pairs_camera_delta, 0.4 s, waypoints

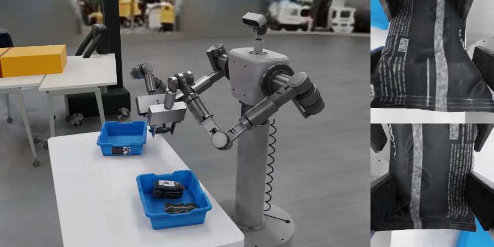R -128 33 2079, 19 97 -15, -93 12 -35, 56. L -107 43 2038, -18 67 72, 92 -14 36, 85. Base. Camera 881, 0 -94 -34

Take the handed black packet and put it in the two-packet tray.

R: position x=-1 y=+0 z=+0 rotation rx=+0.1 ry=+0.2 rz=+0.0 grip=-4 | L: position x=+0 y=+0 z=+0 rotation rx=+0.2 ry=-0.8 rz=-0.2 grip=-14 | base forward=+0 left=+0 turn_left=+0.0
